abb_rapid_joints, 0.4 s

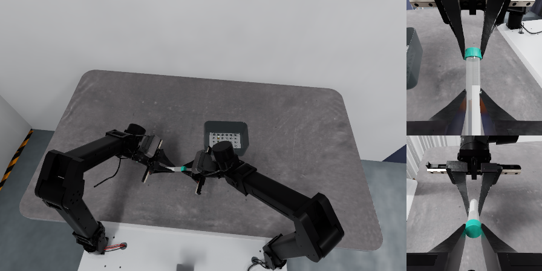R joints 39 84 47 0 -33 -25, 249 21 144, 16 85 -50, 98 -18 1, 20. L joints -14 99 58 -41 64 81, 259 74 116, -17 -89 -42, -98 19 0, 16. Camera -113 -47 942, 54 2 -84, 7 -100 3
T_ROB_R: MoveAbsJ [38.9,84.2,47.2,0.2,-32.5,-24.7], vmax, fine, tool0;
T_ROB_R: g_MoveTo 19.8;
T_ROB_L: MoveAbsJ [-13.9,98.9,58.3,-40.6,64.0,81.4], vmax, fine, tool0;
T_ROB_L: g_MoveTo 16.0;

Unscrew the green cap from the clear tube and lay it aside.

T_ROB_R: MoveAbsJ [36.7,76.6,48.4,-16.3,-30.6,-28.2], vmax, fine, tool0;
T_ROB_R: g_MoveTo 0.0;
T_ROB_L: MoveAbsJ [-14.1,98.6,58.2,-40.5,63.3,81.0], vmax, fine, tool0;
T_ROB_L: g_MoveTo 0.0;
